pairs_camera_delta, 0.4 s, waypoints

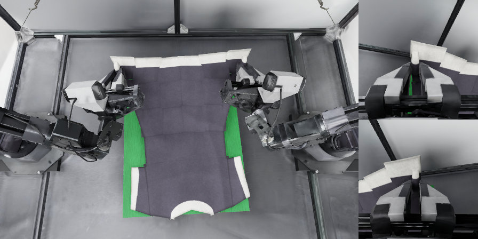R 164 -137 618, -13 -85 51, 97 1 26, 11. L -157 -121 616, 5 -85 52, 97 -9 -23, 11. Camera 799, 0 -29 -96

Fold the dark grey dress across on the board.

R: position x=+0 y=-24 z=+59 rotation rx=-5.3 ry=+4.0 rz=+3.5 grip=-11 | L: position x=+0 y=-27 z=+50 rotation rx=-5.3 ry=-3.1 rz=-3.9 grip=-11
